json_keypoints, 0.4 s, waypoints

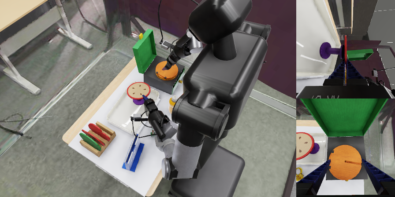R 338 -261 162, 53 3 -85, 6 -100 0, 103. L 344 -6 116, 85 -50 -17, 14 -9 99, 6. Camera -57 585 1182, 29 -47 -84, -85 -53 0
{"right": {"points": [273.8, -264.7, 263.5, 334.0, -199.7, 161.9, 341.3, -322.0, 161.9]}, "left": {"points": [241.7, 54.0, 136.5, 345.7, -6.9, 129.2, 341.9, -4.6, 103.6]}}

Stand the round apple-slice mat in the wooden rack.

{"right": {"points": [273.8, -264.7, 263.5, 334.0, -199.5, 162.0, 341.3, -322.2, 162.0]}, "left": {"points": [241.0, 54.9, 139.9, 345.0, -4.9, 129.1, 342.0, -3.2, 109.4]}}
